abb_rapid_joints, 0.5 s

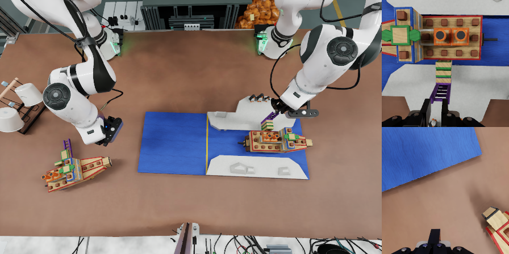R joints 26 19 -9 -107 3 126 -52, 596 -327 173, 0 -1 -100, 93 -36 0, 0. L joints 2 0 -19 -125 2 124 -15, 508 386 234, 0 2 -100, -3 -100 -2, 18. Camera 826 30 936, -33 -2 -94, 0 100 -2
T_ROB_R: MoveAbsJ [26.4,19.4,-8.7,-107.4,3.5,126.2,-51.9], vmax, fine, tool0;
T_ROB_R: g_MoveTo 0.1;
T_ROB_L: MoveAbsJ [2.2,-0.4,-18.5,-125.3,1.5,124.3,-15.5], vmax, fine, tool0;
T_ROB_L: g_MoveTo 17.6;

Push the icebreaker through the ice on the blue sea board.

T_ROB_R: MoveAbsJ [26.3,19.7,-8.7,-106.9,3.5,126.2,-51.9], vmax, fine, tool0;
T_ROB_R: g_MoveTo 0.5;
T_ROB_L: MoveAbsJ [2.2,2.8,-18.7,-130.4,2.0,132.2,-16.4], vmax, fine, tool0;
T_ROB_L: g_MoveTo 18.3;
